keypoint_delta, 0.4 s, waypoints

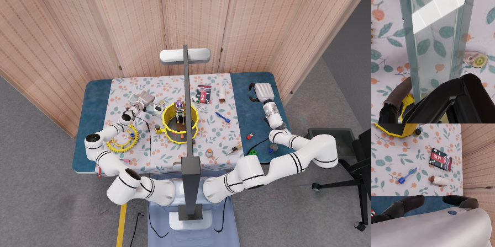R 332 923 680, -50 76 41, -4 -50 87, 29, tips -8 97 120, -22 121 148, -26 82 95, -39 82 75, -57 86 66. L -255 1125 737, 14 99 -2, 45 -5 89, 62, tips 20 86 126, 36 143 142, 39 81 90, 54 82 79, 65 87 60. Camera 1245, -1 88 48, 100 2 0

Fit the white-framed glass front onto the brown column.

R460487519493501486492498498t500500500i500500500 L502453485480497515500504528t500500500i500500500r500500500
